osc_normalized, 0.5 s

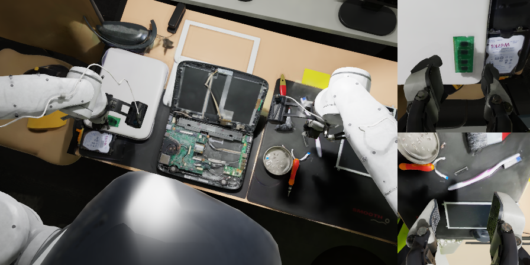R 473 -202 172, 0 0 -100, 99 17 0, 60. L 273 319 93, 0 0 -100, -99 -15 0, 44. Camera 190 -8 1045, 16 7 -99, 41 -91 0

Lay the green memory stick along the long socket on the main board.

[0.000, 0.000, 0.000, 0.000, 0.000, 0.000, 0.01, -0.007, 0.071, -0.044, 0.000, 0.000, 0.000, 0.26]
